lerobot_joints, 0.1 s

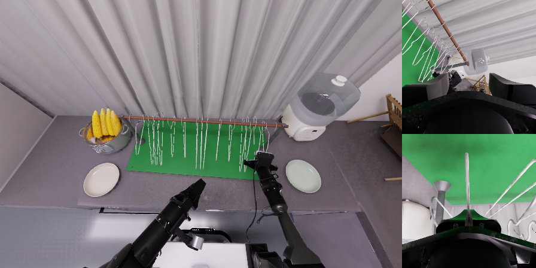R joints 3 89 -64 -28 22 35, 444 -319 145, 77 -16 -61, 20 98 0, 2. L joints -65 77 -100 35 49 75, 236 4 436, 76 -62 -19, -3 -33 94, 60. Camera 150 -9 865, 53 0 -85, 0 -100 0
{"right_j1.pos": 2.6, "right_j2.pos": 88.7, "right_j3.pos": -63.9, "right_j4.pos": -27.5, "right_j5.pos": 21.6, "right_j6.pos": 35.0, "right_grip.pos": 3, "left_j1.pos": -65.0, "left_j2.pos": 76.8, "left_j3.pos": -100.4, "left_j4.pos": 34.7, "left_j5.pos": 49.0, "left_j6.pos": 74.6, "left_grip.pos": 70}

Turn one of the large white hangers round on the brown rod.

{"right_j1.pos": 2.6, "right_j2.pos": 88.1, "right_j3.pos": -63.8, "right_j4.pos": -27.8, "right_j5.pos": 21.0, "right_j6.pos": 34.7, "right_grip.pos": 0, "left_j1.pos": -65.0, "left_j2.pos": 76.8, "left_j3.pos": -100.4, "left_j4.pos": 34.7, "left_j5.pos": 49.0, "left_j6.pos": 74.6, "left_grip.pos": 70}
